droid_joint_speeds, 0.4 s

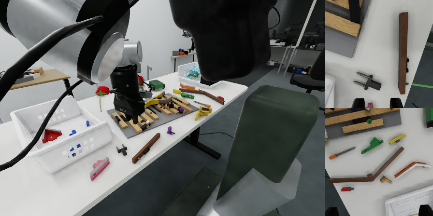R joints 0 -84 -15 -119 -88 81 -133, 273 -373 314, 6 17 -98, 95 -33 0, 91. L joints 2 55 -26 -134 33 81 120, 133 251 135, 0 -6 -100, -98 -20 1, 29. Camera -295 509 447, 62 -62 -48, -70 -71 0

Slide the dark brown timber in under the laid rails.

[0.00, 0.00, 0.00, 0.00, 0.00, 0.00, 0.00, 0.00, 0.02, -0.12, -0.13, 0.08, -0.18, -0.04, -0.02, 0.69]
